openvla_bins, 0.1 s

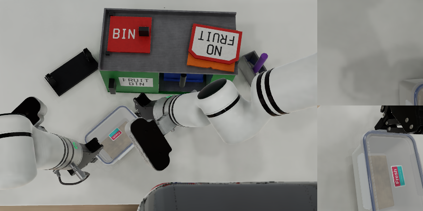R -44 17 764, -43 4 90, -52 -83 -21, 0. L -146 116 733, 14 20 97, 72 -69 4, 0. Camera 791, 0 -32 -95

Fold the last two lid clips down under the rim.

122 130 127 128 128 128 0 124 130 127 128 128 128 0
